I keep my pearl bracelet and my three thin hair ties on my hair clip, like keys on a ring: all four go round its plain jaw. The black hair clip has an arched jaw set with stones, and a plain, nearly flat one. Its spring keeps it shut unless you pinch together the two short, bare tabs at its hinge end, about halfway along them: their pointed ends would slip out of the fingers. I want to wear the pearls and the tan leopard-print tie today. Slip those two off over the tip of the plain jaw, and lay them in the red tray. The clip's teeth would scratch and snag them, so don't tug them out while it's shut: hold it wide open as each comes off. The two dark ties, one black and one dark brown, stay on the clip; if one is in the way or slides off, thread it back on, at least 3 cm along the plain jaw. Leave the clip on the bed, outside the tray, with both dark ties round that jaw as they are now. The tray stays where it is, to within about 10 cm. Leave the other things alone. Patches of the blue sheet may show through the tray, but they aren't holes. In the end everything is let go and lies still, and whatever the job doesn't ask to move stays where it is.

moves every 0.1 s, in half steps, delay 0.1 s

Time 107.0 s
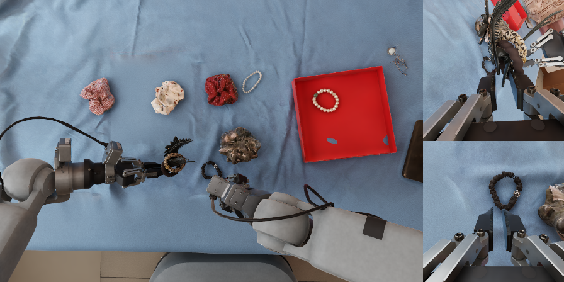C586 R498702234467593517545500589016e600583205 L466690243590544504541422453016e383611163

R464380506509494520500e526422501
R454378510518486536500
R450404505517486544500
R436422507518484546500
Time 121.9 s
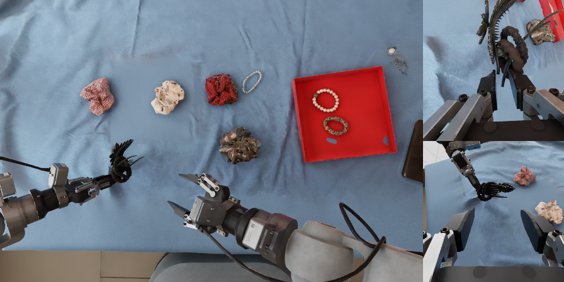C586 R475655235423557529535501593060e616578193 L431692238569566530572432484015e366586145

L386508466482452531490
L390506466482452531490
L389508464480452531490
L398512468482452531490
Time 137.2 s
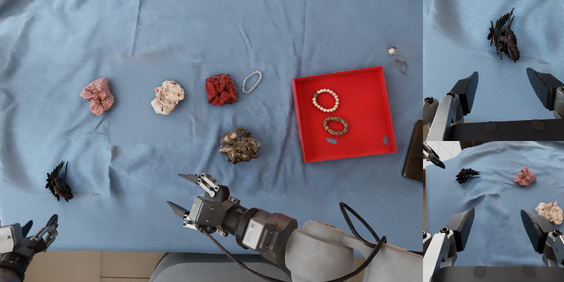C586 R475655235423556529535501594060e616577193 L387688212485590540597505525059e362561123

hold
hold
hold
hold
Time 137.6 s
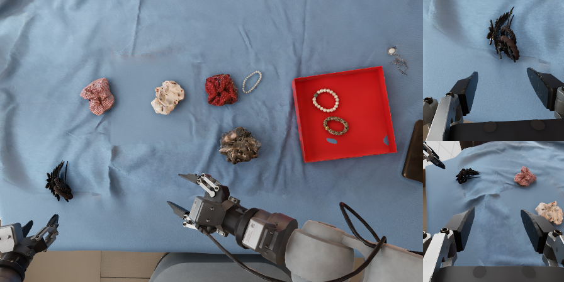C586 R475655235423556529535501594060e616577193 L388688212485591539597505525060e362561123

hold
hold
hold
hold
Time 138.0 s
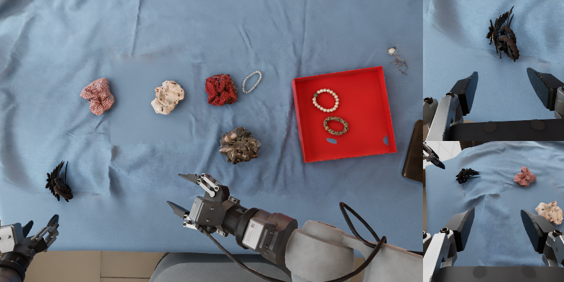C586 R475655235423556529535501594060e616577193 L388688212485591539597505525060e362561123

hold
hold
hold
hold
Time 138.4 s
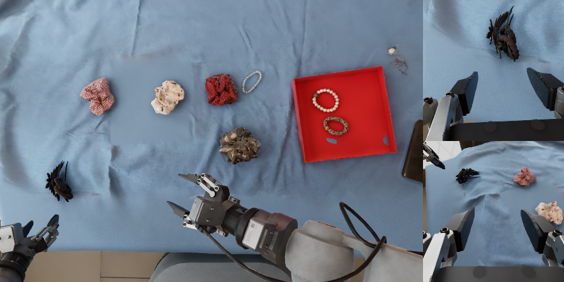C586 R475655235423556529535501594060e616577193 L388688212485591539597505525060e362561123

hold
hold
hold
hold
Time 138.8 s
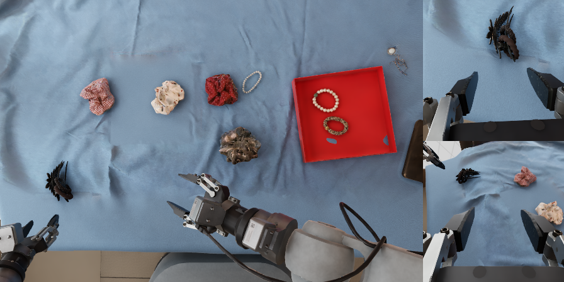C586 R475655235423556529535501594060e616577193 L388688212485591539597505525060e362561123

done
